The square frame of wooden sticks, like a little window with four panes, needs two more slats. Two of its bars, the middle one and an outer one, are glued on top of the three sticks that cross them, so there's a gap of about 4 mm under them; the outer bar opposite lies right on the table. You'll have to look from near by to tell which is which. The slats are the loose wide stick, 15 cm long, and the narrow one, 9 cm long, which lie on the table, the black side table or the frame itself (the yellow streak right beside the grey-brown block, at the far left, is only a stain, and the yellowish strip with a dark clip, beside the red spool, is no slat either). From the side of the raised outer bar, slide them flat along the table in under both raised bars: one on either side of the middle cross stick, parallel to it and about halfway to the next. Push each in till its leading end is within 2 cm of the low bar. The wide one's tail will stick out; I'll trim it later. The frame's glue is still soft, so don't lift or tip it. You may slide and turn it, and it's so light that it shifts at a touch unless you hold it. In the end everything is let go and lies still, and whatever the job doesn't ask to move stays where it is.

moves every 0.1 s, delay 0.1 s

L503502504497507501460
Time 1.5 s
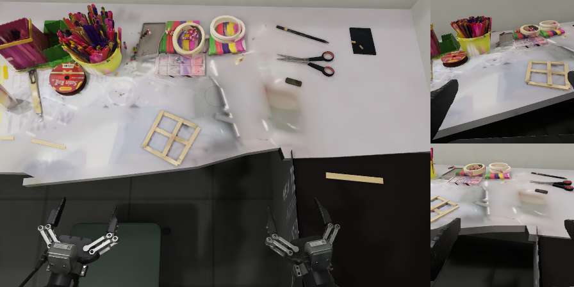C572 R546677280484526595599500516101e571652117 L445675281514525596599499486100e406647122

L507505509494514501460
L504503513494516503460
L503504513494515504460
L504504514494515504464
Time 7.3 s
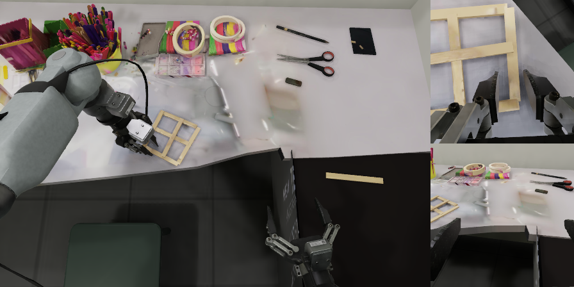C572 R546677280484526595599500516101e571652117 L472715314538590480456499410024e419614248

L497503498
L498503498
L498503498
L498503498
L498503498
L498503498
L498503498
L498503498
L498503499
L498503499
L498503498
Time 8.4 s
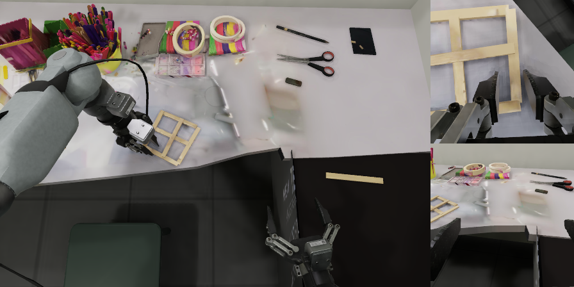C572 R546677280484526595599500516101e571652117 L472715314538591480455499411024e419614249

L498503498
L498503498
L498500499
L498498499
L498498499
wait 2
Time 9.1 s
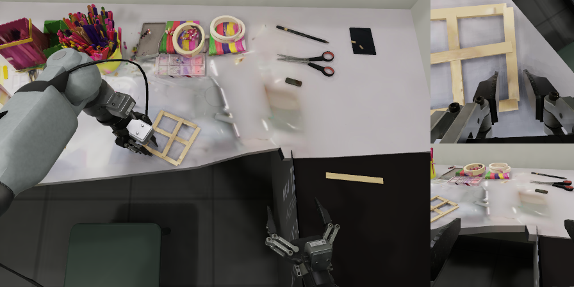C572 R546677280484526595599500516101e571652117 L471715314537591480455499411024e418613249

hold
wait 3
L500500500500500500477
L500500500500500500477
L500500500500500500487
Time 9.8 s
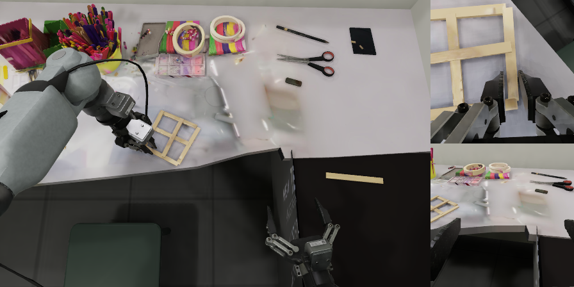C572 R546677280484526595599500516101e571652117 L471715314537591480455499411010e418613249

L501500500500500500492
L500500500500500500492
L500500500501500500491
hold
hold
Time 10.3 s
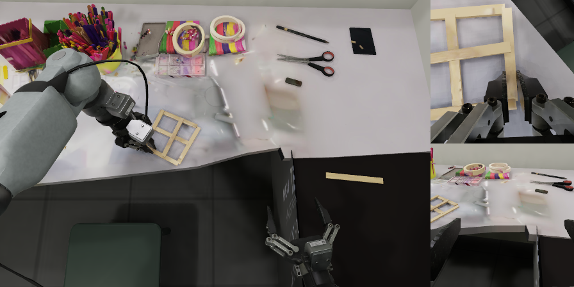C572 R546677280484526595599500516101e571652117 L471714314537591481455499411010e418613248

hold
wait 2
L502500500500498500492
L503501500500495500491
L504500500500491500491
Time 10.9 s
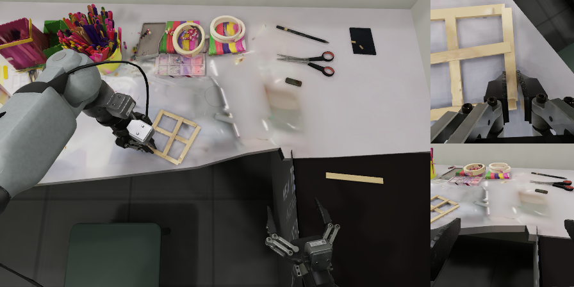C572 R546677280484526595599500516101e571652117 L471715314537591482458499409010e416613248

L506500499499489499491
L508500498499487499491
L510501499500486499491
L510500498500486499491
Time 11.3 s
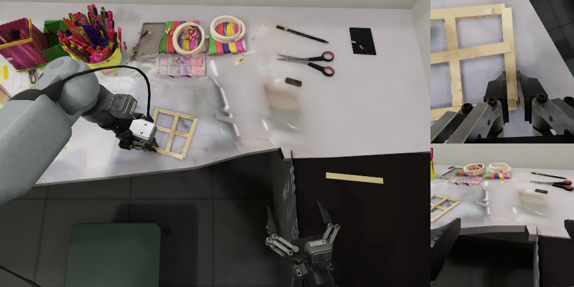C572 R546677280484526595599500516101e571652117 L473715316540591490478499403010e410613245

L511500498499486499491e486499493
L511500499500486499491e488500494
L509501500500486500491
L510500500499485500491
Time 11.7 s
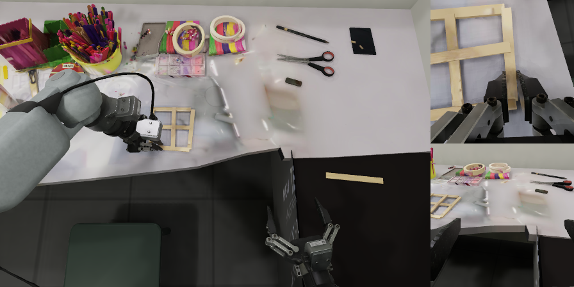C572 R546677280484526595599500516101e571652117 L477715317541591500500499400010e405614242

L512500501500485499491
L512500501500486499491
L511501500499486499491
L513500502500485499491
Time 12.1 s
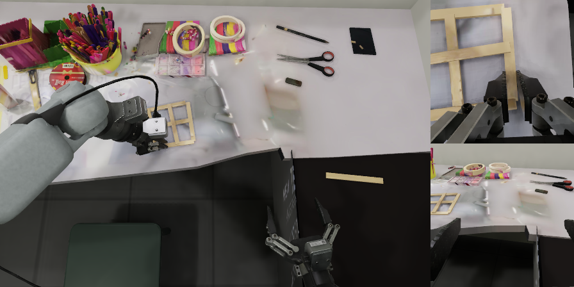C572 R546677280484526595599500516101e571652117 L480715319540591509523499403010e402616239

L512500503500485499491
L513500503499486499491
L512500504499485499491
L513500505500485499491
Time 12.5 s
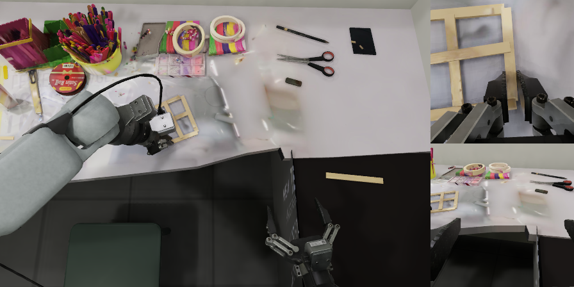C572 R546677280484526595599500516101e571652117 L483714323537591518545499411010e402618239

L513501504500486499491
L507501507500487502491
L508501507500486501491e510478514
L508501508501486501491
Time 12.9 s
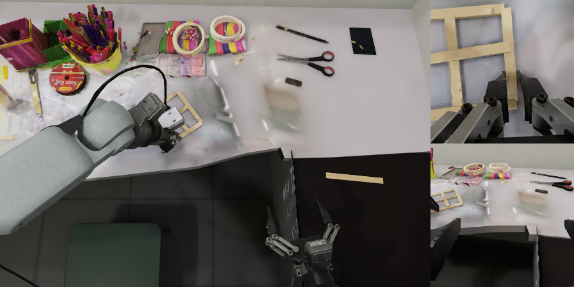C572 R546677280484526595599500516101e571652117 L488714326534591526564498424010e404612242

L507501508500486501491
L511501507499486500491e514496508
L510500509500486501491
L508500511500485501491
